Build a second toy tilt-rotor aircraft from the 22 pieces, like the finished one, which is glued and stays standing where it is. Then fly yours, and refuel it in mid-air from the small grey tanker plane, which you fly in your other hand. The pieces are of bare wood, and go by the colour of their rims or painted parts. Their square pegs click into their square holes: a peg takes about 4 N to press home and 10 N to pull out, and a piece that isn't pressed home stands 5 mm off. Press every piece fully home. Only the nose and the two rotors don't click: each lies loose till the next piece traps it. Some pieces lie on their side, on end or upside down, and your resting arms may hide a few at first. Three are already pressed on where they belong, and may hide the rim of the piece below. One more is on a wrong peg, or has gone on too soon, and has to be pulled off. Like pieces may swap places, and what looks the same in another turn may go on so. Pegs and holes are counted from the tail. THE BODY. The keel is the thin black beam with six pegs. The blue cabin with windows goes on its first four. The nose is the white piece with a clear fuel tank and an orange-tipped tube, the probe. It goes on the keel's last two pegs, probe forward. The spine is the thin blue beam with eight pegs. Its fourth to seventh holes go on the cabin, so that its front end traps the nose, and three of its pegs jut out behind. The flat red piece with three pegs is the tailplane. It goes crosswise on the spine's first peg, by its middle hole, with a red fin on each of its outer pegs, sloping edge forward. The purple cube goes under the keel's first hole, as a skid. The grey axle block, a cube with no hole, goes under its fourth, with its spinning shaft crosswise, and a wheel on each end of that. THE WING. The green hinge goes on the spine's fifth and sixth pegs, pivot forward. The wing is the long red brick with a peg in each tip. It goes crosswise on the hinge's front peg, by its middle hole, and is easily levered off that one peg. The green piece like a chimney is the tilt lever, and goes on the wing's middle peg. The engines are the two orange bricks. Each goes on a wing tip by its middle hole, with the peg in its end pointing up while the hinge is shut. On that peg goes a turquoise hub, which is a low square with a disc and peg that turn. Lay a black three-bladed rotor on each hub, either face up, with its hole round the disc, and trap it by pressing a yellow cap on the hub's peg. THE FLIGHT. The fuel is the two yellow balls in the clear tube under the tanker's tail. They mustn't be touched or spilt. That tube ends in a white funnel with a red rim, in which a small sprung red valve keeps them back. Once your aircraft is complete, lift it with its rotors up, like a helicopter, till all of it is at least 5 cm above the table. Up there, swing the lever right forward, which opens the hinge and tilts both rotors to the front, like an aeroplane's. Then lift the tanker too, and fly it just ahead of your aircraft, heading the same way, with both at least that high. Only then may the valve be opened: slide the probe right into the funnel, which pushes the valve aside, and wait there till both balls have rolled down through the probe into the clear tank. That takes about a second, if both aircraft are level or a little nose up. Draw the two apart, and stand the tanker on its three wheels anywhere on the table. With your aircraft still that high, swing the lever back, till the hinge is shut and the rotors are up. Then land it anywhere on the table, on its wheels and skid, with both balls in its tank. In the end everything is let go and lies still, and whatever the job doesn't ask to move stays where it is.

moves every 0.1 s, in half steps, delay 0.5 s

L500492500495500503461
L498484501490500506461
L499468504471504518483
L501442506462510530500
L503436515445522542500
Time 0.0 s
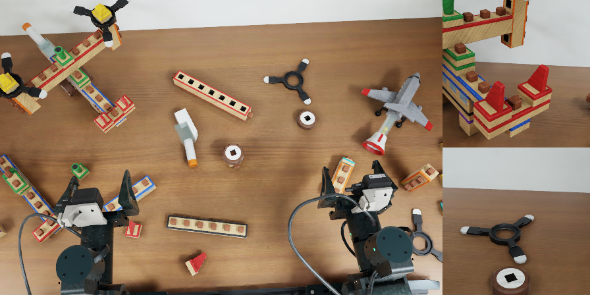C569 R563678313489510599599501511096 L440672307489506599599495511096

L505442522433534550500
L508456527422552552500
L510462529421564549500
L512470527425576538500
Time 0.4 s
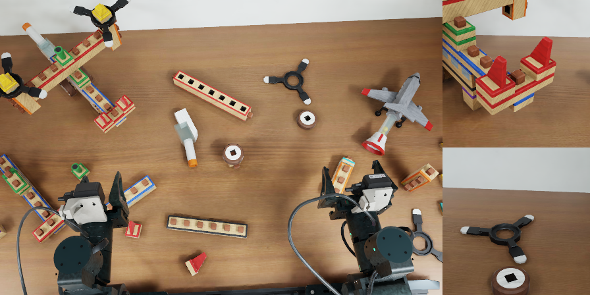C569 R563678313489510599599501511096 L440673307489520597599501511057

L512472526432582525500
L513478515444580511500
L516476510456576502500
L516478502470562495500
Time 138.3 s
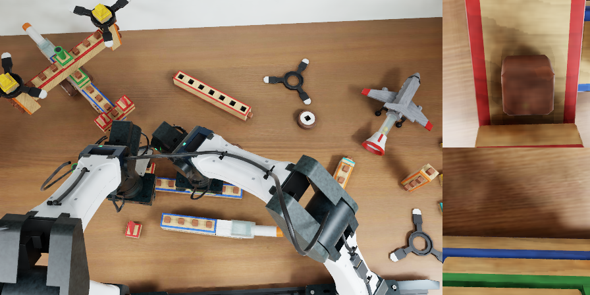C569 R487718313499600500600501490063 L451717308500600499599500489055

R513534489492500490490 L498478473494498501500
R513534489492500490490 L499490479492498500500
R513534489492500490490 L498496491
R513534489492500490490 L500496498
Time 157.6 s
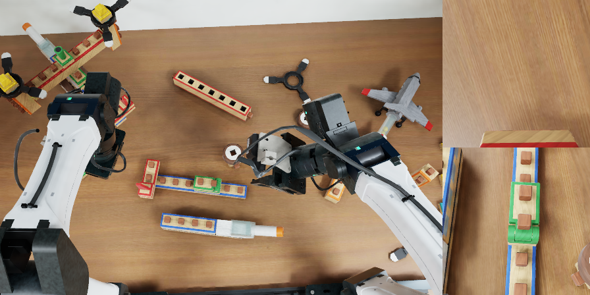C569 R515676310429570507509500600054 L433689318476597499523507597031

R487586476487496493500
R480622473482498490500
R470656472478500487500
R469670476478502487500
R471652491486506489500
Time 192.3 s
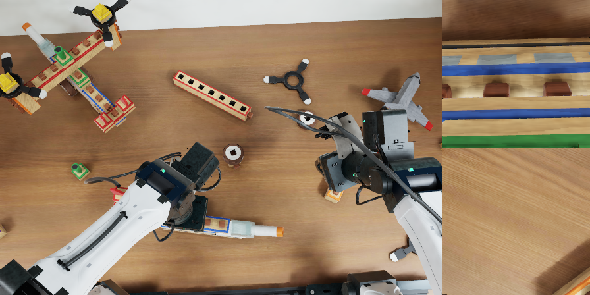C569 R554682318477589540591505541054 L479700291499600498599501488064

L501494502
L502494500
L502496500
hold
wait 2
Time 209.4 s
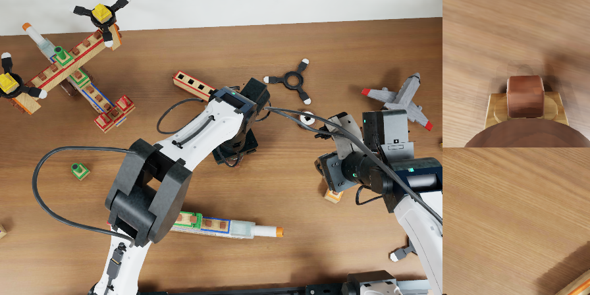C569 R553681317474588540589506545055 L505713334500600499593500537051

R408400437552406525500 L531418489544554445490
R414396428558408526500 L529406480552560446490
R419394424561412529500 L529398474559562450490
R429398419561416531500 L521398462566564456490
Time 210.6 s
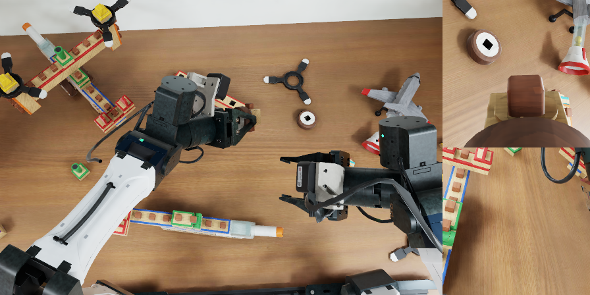C569 R522644295412544518501465594055 L510663333577546544564442449051

R492482482508488508500 L481466389587542498490
R493486486505492505500 L481480389586538500490
R495490486503492503500 L483490389584534501490
R495490488503494503500 L486502402573530505490
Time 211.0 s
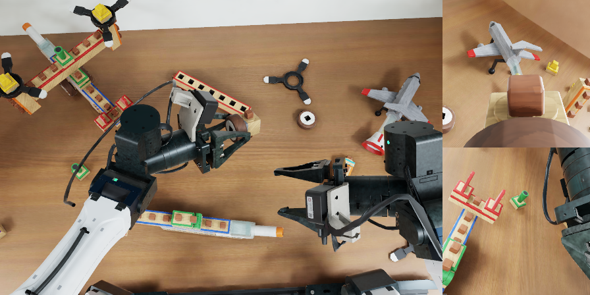C569 R520638289407535510491451587055 L507650321589519542546465418051

R494490490503494503500 L489506415565526505490
R496490493 L492508439550520506490
R499492496 L496510454538516505490
R499496498 L498506473526512504490
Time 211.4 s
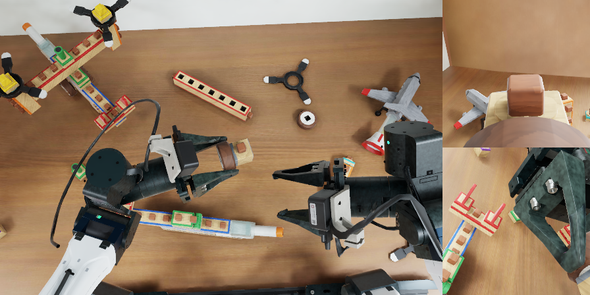C569 R520637288406533507489449585055 L503642303596497529530509405051

L502504484518508504490
L501506494510506502490
L502506499506504501490
L501510502
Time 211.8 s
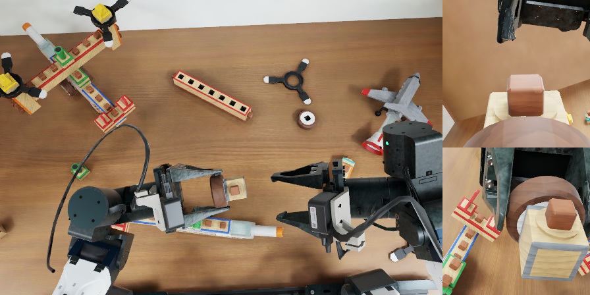C569 R519636287405532505487448584055 L500641289598489515518543412051

L503512507495502503490
L503512507495500503490
L502510509
L503508507
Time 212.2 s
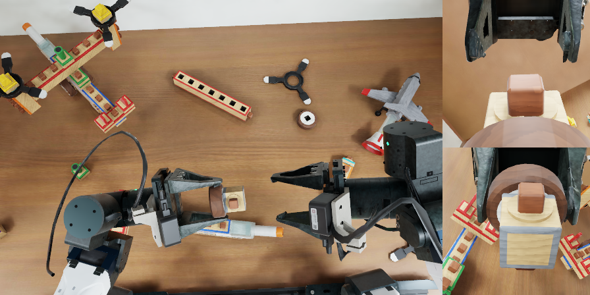C569 R519636286405531505487447584055 L500640285599488510515554417051

L501506504
L501502502
hold
hold
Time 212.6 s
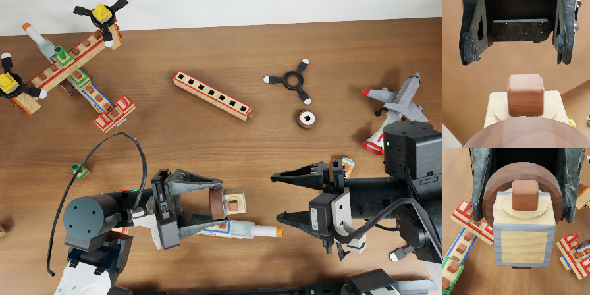C569 R519636286405531505487447584055 L500641285599488509514554417051

hold
hold
R493508494498498500500
R487516487499494498500
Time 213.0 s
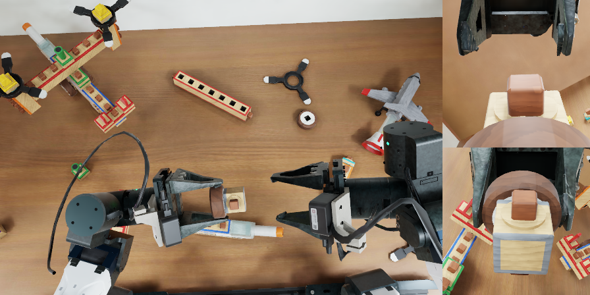C569 R519636286405531505487447584055 L500642286599489509513553416051

R471534483491494496500
R458550488487494493500 L500496502
R452552501482502490500
R455548516480510489500
R462542524484516490500
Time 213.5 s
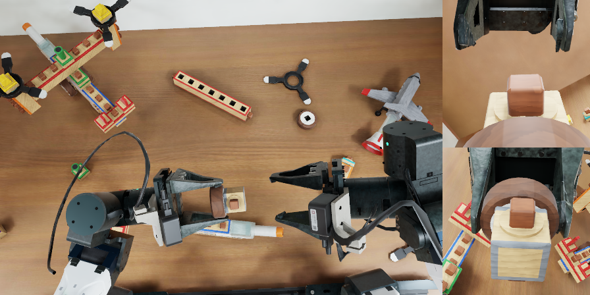C569 R518635285405530504486445583055 L500642286599489509513553416051

R465540527484518490500
R469538526484518488500 L500496500
R474536525488516491500 L500496500
R485530527492516492500 L500496500
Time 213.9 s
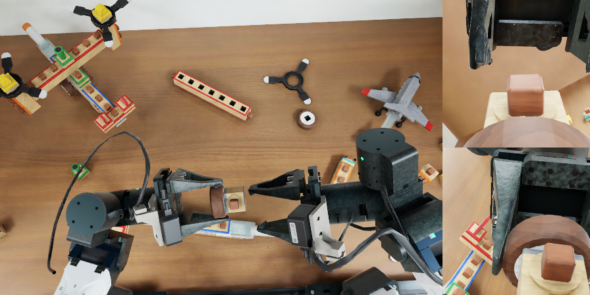C569 R509638283404529497480443580055 L500642286599489509513553416051

R493524529494516492500
R498518524495514495500
R500518516497510495500 L500496500
R501518513497508495500
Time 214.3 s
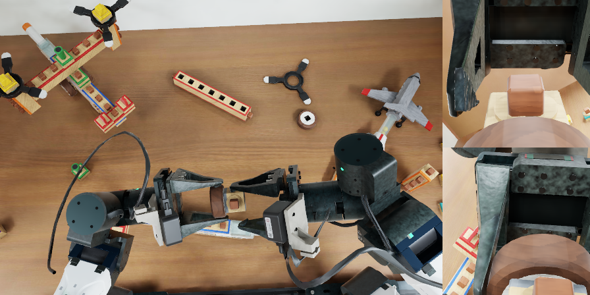C569 R504640284404529499482446582055 L500642286599489509513553416051

R502520511497506495500
R500520510497506495500
R500520510497506495500
R500514508497504495500
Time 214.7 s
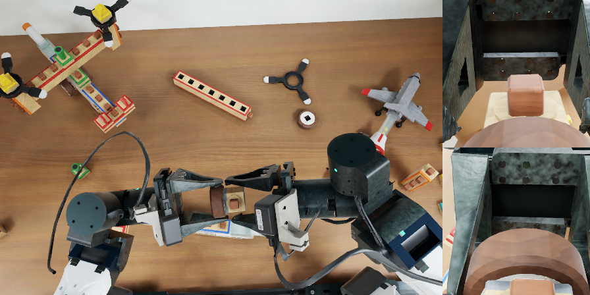C569 R502641287405530503486447584055 L500642286599489509513553416051

R501508504
R501506502
R502504500
hold
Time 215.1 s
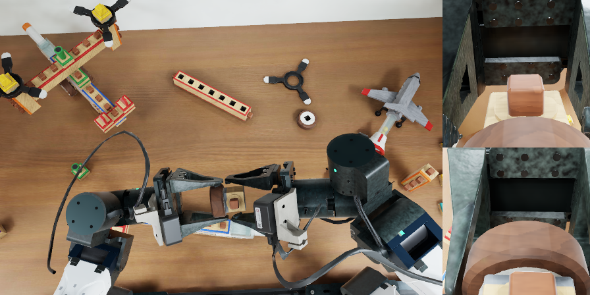C569 R502642287405531504487448585055 L500642286599489509514553416051

R500502500500500500460
R500502500500500500460
R500502500500500500467
R500500500500500500470
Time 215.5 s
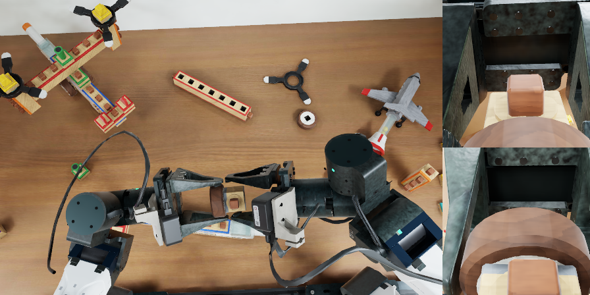C569 R502642288405531505487449585055 L500642286599489509514553416051

R500502500500500500470
R500502500500500500470
hold
hold
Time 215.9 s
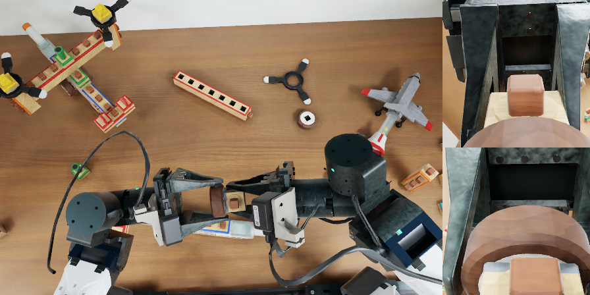C569 R502643288405532505487449585031 L500642286599489509514553416051

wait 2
R501498502 L500500502
R503496503502502500490 L497500503
R507496506502504500490 L497502503500498500490
R509498506502506499490 L495502505
R510500511500508498490 L495502505
R511504515501510496490 L493502504
R513504515499510496490 L492502506500496500490
R513506515499512496490 L492502506
R516504518499514496490 L490504506
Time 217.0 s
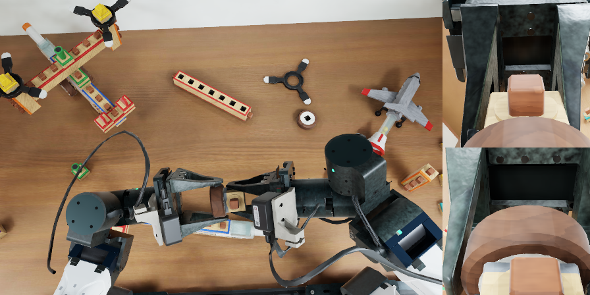C569 R502643288405532505487449585031 L500642286599489509514552416051

R518504521499514496490 L490504508500494500490
R522502522499514496490 L485506511500494500490
R525500524501514496490 L479508511500492500490
R525498518500510498490 L477510509498494501490
R517496506502502499490 L481510502
R506488491505492503490 L490512489498506501490
R502484482505486505490 L496512483498510501490
R500482482504486507490 L499518485493510503490
R501482488504490507490 L500522490491506502490
R500482492503492507490 L499524494493504503490
